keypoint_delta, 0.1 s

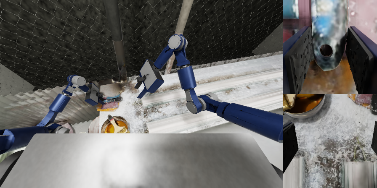R -18 429 325, -48 87 -12, -25 0 97, 66. L -337 684 409, 26 96 6, 21 0 -98, 29. Base. Camera 720, 0 81 58, 100 0 0

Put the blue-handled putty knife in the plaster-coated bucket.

R500500500 L480471482495500527507500471 B500500500
